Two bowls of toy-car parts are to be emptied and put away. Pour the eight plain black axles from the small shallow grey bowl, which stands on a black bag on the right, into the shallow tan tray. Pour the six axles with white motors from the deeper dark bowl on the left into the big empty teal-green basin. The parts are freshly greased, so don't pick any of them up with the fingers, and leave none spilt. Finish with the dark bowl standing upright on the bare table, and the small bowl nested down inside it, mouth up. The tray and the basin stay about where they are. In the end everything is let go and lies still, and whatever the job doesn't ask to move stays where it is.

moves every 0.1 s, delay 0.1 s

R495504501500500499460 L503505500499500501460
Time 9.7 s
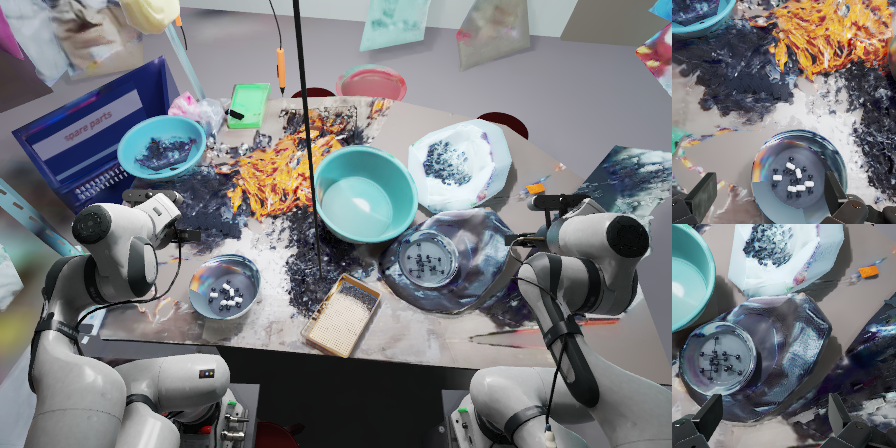C556 R613716381501586551600499500089e598671229 L394719387503588548600500496089e410670236

R491509502499500498460 L507510499498500502460
R480518505498499495460 L515521499496500504460
R472525509498499494464 L521530499494499506465
R471527510498499494475 L523531499494498506475
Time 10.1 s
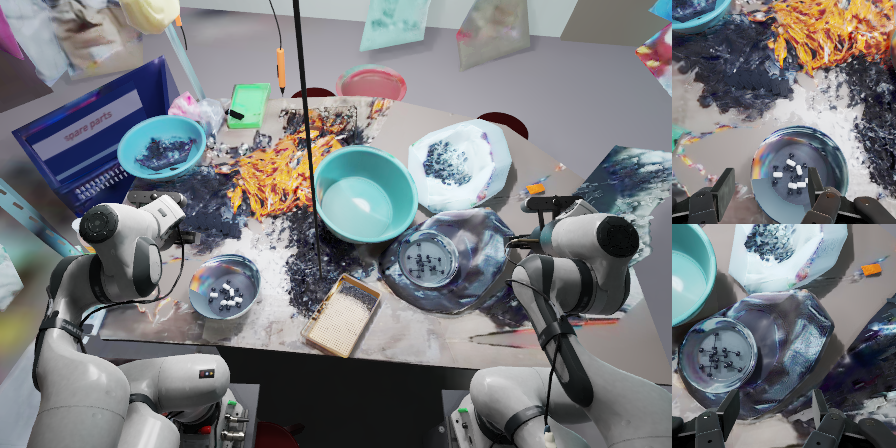C556 R609720382503587549600495501055e598670230 L396723386500590544600503495054e410669237

R470529510498500493485 L525532500494498506486
R469530511498500493495 L526533501494499506500
R467531511497500492500 L528535502494499506500
R476523509498500494500 L522527502496499504500
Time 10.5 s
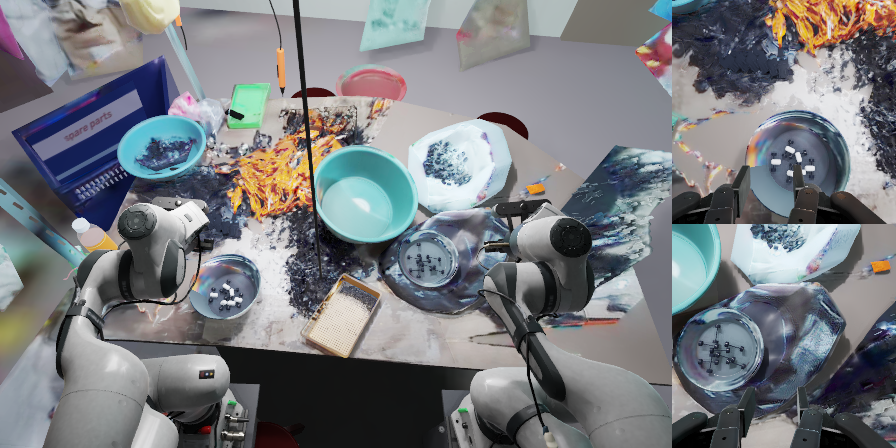C556 R600729384509588546599488503040e597667233 L403733385493593537599509495040e412666240

R475524510498500494500 L523528502496498504500
R474525511498500494500 L524529502496498505500
R469529511498499493500 L527534501495498506500
R476523509498500494500 L523527501496499504500
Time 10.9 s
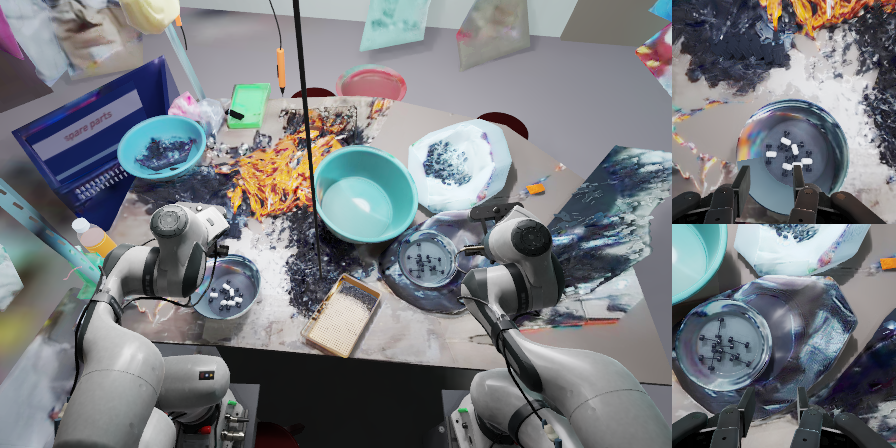C556 R592737386514589544598482505040e595661239 L409742385487594531599515495040e413662245

R475525510498500494500 L523528502496499504500
R473526511498500493500 L524530502495499504500
R469528513498499492500 L528534501494499506500
R475521512498500494500 L524526502496499504500
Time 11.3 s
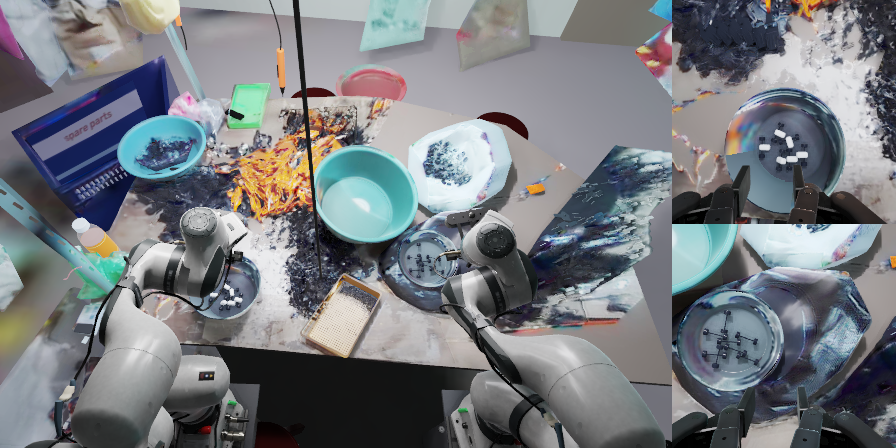C556 R583745387519589542597475507040e592656246 L414751384482595526598520494040e414657252

R475521513498500494500 L525527503496499505500
R475522515498500494500 L526527503495499505500
R471526517497500493500 L528531503494499506500
R477521515498500494500 L522524505496499505500
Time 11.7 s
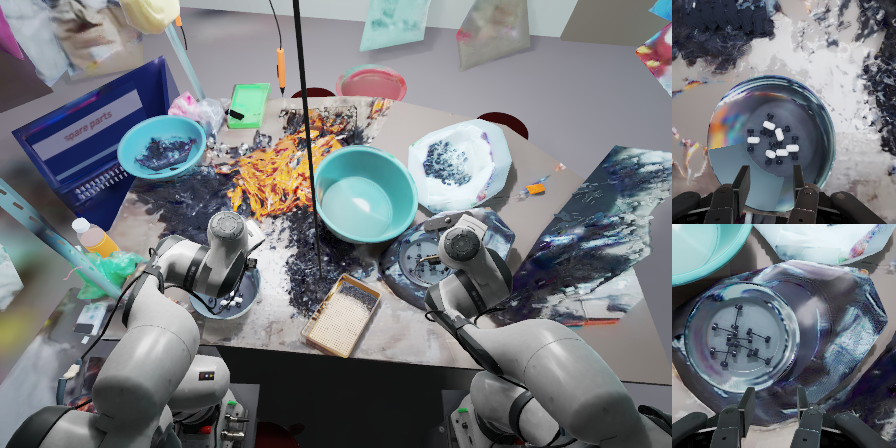C556 R576753389525588540595469510040e588651255 L421759383477595520597525493040e417652260

R474523516498500494500 L521525506495499505500
R472524516498500494500 L521527507495498506500
R468528517497500493500 L524532506494498507500
R474522515498500495500e488488548 L521525507496499505500
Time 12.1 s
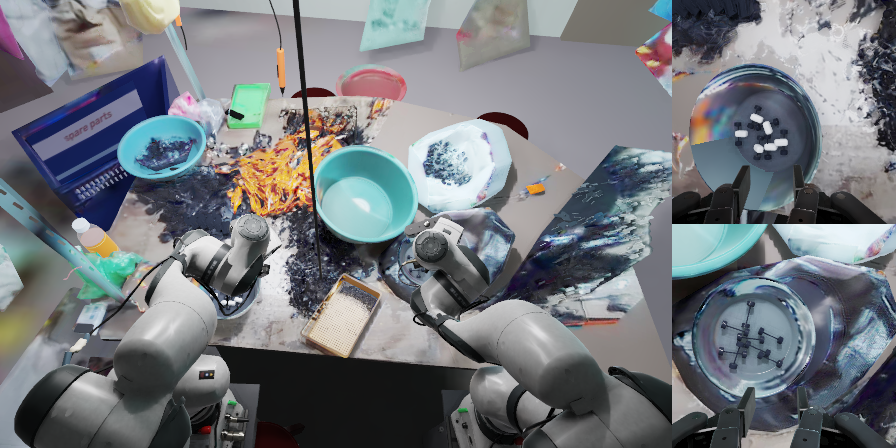C556 R568760391531587538592462512040e583647267 L427768382471595514595531492040e419648271

R472523515497500496500 L522526507495499504500
R470525516497500495500 L522527507495499505500
R467529516496500494500 L524530506494499506500
R473522513497501495500 L521524506495499504500
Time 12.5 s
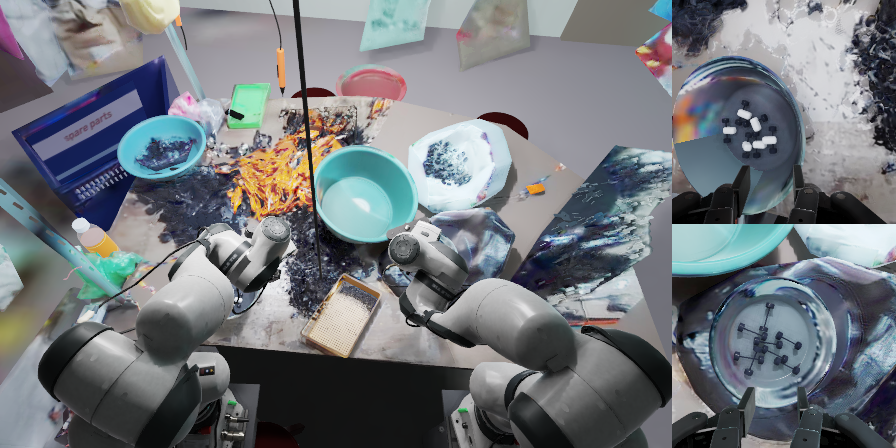C556 R560768393536586538589457515040e580645280 L432776382465593509593536490040e421645284

R474521513496502496500 L518519505496498502500
R477518513497502496500 L513512505497498501500
R478517512498501496500 L509508504498498502500
R479516511498501497500 L507505503
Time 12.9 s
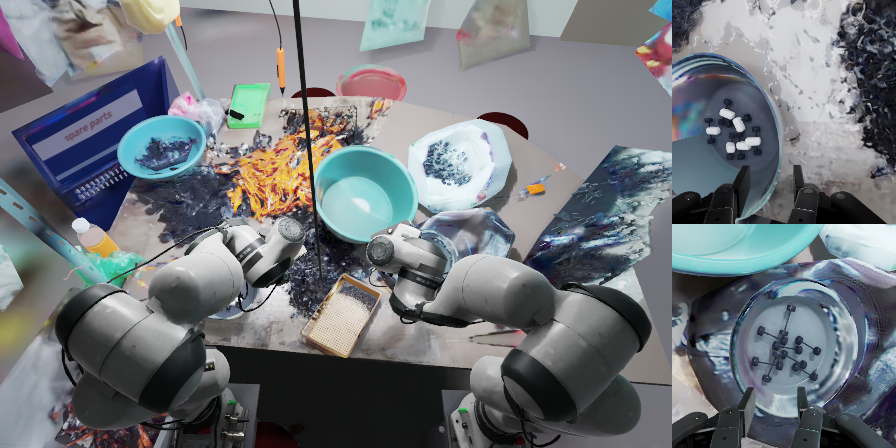C556 R553775395540585536586452517040e581644296 L437781383464593505593536490040e421644295

R482514510498502498500 L505503503
R485511509498502499500 L504501502
R487508508498502499500 L502499502
R490506507 L500498502
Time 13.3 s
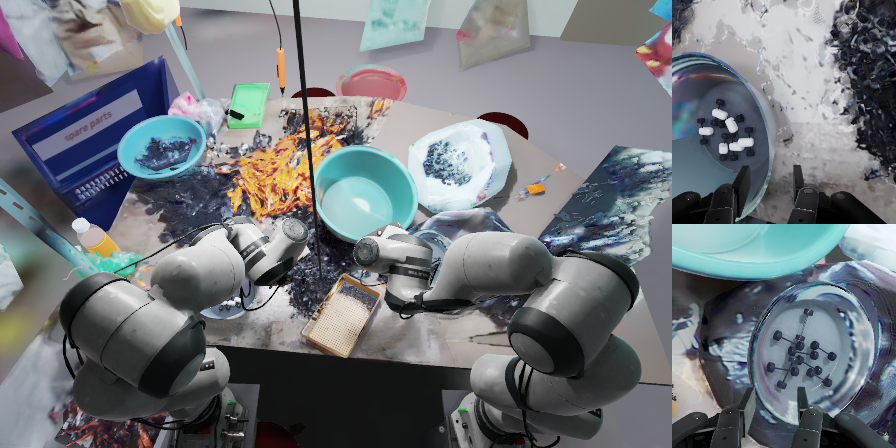C556 R549779397541585534585451518040e585645310 L438783383464593504593536490040e421643299

R491505507499502498500 L499497503
R491504506 L499497503
R490504505500501498500 L499496503
R492502504 L499497502
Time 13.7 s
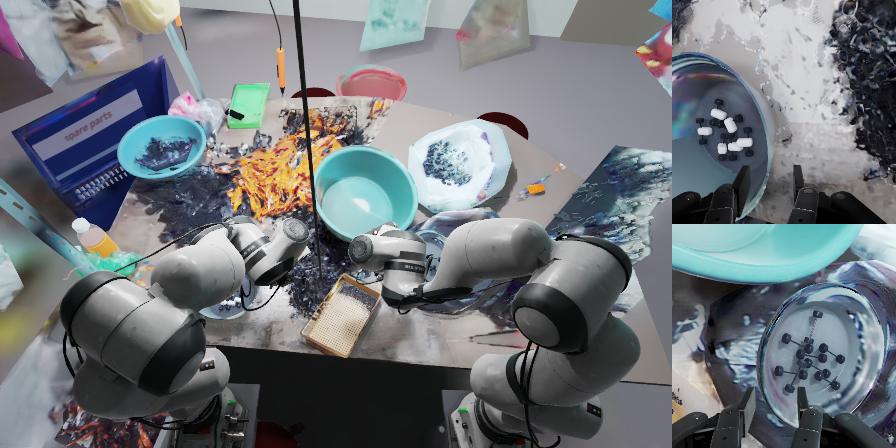C556 R547781398542585532585451519040e588647317 L438783383464593504593536490040e421643299

R495500504 L499496502
R499497505 L499497502
R500496505502501498500 L499497502
R501495505502501498500 L499497502
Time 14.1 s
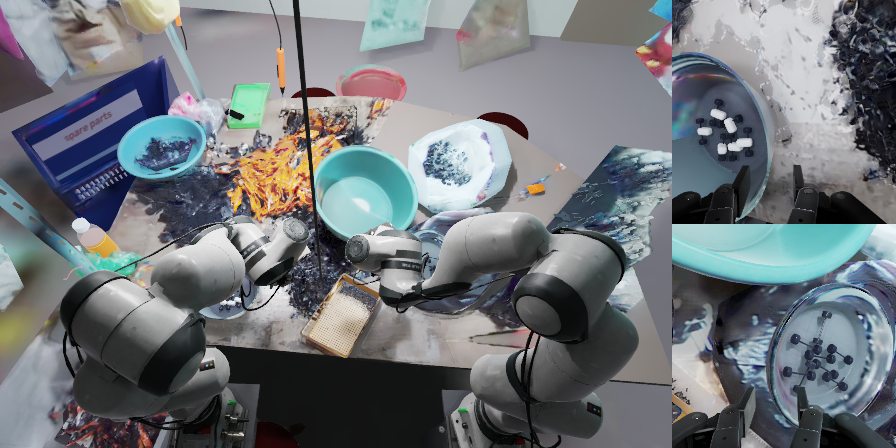C556 R545782397542585531585451520040e589648321 L438783383464593504593536490040e421643299

R501495504502501498500 L499496502
R501495504502502498500 L499496502
R502495504502502498500 L499497502
R501495504502501498500 L499497502
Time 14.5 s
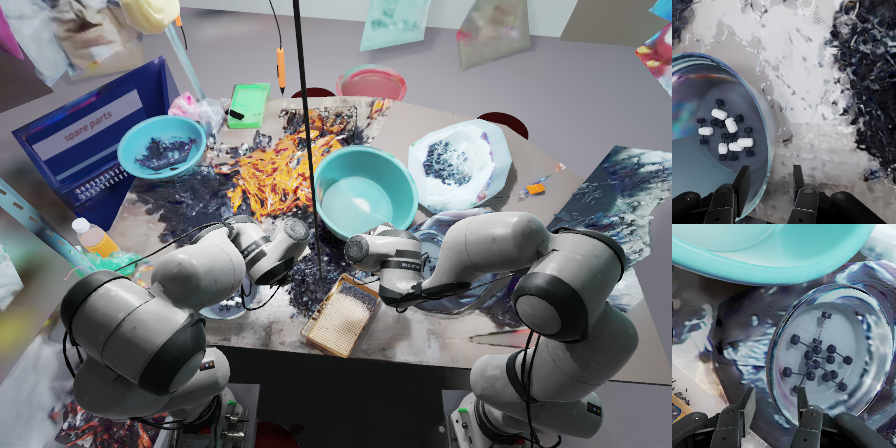C556 R545782397542585532585450519040e589648321 L439783383463593504592537490040e421643299

R501496504 L499498501
R501496504 L499498501
R502496504 L499498501
R502496504 L499498501
R502496504 L499498501
R502495504 L500498501
R502495504 L500498501
